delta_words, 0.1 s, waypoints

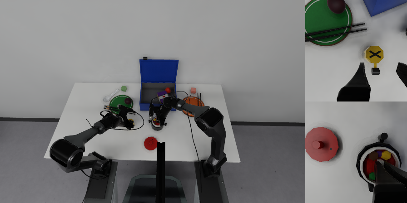R 28 924 467, -28 96 -5, 3 6 100, 6. L -165 886 438, 18 90 40, 90 1 -43, 62. Camera 988, -1 83 55, 100 1 0

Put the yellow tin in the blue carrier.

R down 10 away 1 tipaway 3 cw 1 close 6 L right 2 up 5 away 1 tipaway 1 tipright 1 open 1
